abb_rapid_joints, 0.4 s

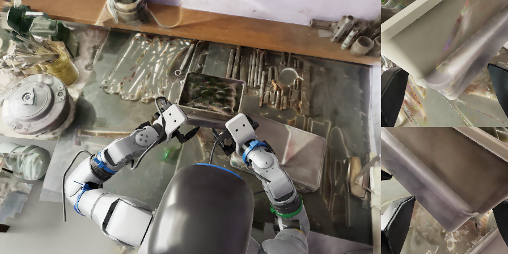R joints -39 -19 17 -40 28 74 7, 315 10 130, 67 64 -37, 74 -63 23, 74. L joints -16 63 4 -44 -60 55 4, 303 116 127, 79 -47 -38, -58 -78 -23, 74. Camera -10 17 740, 42 12 -90, 29 -96 0
T_ROB_R: MoveAbsJ [-39.5,-19.4,17.4,-40.0,27.7,74.0,7.1], vmax, fine, tool0;
T_ROB_R: g_MoveTo 73.7;
T_ROB_L: MoveAbsJ [-16.0,62.6,3.6,-44.2,-60.4,54.9,3.5], vmax, fine, tool0;
T_ROB_L: g_MoveTo 74.1;

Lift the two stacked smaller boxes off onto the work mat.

T_ROB_R: MoveAbsJ [-47.1,-3.3,31.0,-33.1,24.4,71.0,-0.5], vmax, fine, tool0;
T_ROB_R: g_MoveTo 68.2;
T_ROB_L: MoveAbsJ [9.5,63.2,27.7,-40.8,-50.5,36.9,-21.2], vmax, fine, tool0;
T_ROB_L: g_MoveTo 68.0;
